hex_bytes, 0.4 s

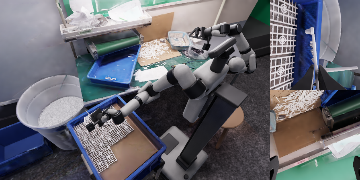R 416 580 1000, -51 61 60, -86 -37 -35, 90. L -283 892 544, -79 52 33, -38 -83 41, 6. Camera 983, 0 75 66, 100 0 0

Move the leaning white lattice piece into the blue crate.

80080080080080080001C91172580E7EF836642FFF
